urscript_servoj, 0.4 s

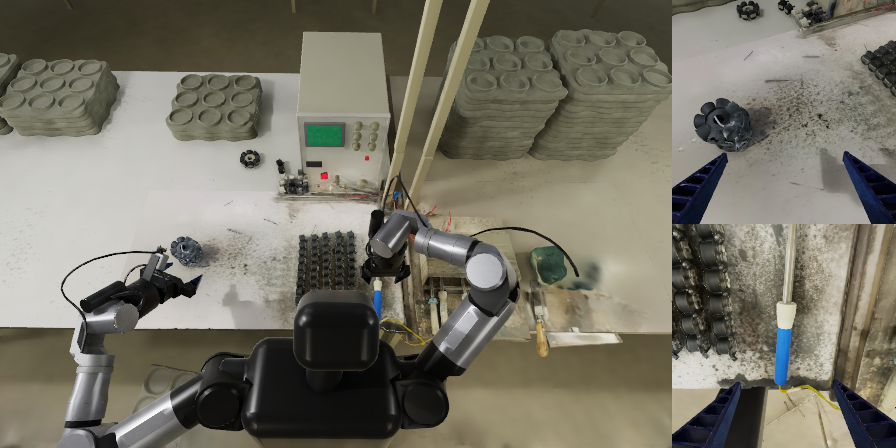R joints 49 -153 -63 -110 -123 66 -38, 331 -178 116, 0 0 -100, 3 -100 0, 82. L joints 46 66 59 -122 109 52 118, 337 425 179, 75 -29 -60, -37 -93 0, 103. Camera -109 -15 1203, 51 -1 -86, 0 -100 2
servoj([0.8479, -2.6624, -1.1042, -1.9145, -2.1420, 1.1572, -0.6564]) # right
rq_move(52) # right
servoj([0.8114, 1.1570, 1.0324, -2.1223, 1.9040, 0.9030, 2.0550]) # left
rq_move(0) # left

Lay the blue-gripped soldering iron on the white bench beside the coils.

halt
